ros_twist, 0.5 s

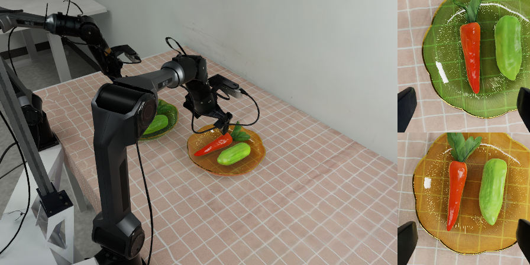R 387 -133 154, 35 5 -93, 10 -99 -2, 100. L 277 209 153, 29 -7 -96, -12 -99 4, 101. Camera -119 -715 723, 49 62 -62, 79 -62 0

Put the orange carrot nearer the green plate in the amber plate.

right_twist: {linear: {x: -0.001, y: -0.001, z: 0.003}, angular: {x: 0.01, y: 0.02, z: 0.02}}
right_gripper: {position: 0.101}
left_twist: {linear: {x: 0.000, y: 0.000, z: 0.000}, angular: {x: 0.00, y: 0.00, z: 0.00}}
left_gripper: {position: 0.101}
